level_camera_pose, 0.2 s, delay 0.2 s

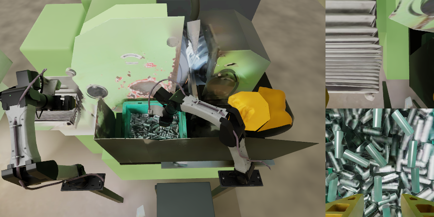R -11 861 469, -31 95 7, 12 -4 99, 32. L -466 669 450, -1 88 48, 100 -1 3, 94. Camera 973, -1 84 54, 100 1 0
R497715367469595507512496599032 L383667363499588548600499503094

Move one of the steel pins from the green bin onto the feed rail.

R499723367472596505512499599032
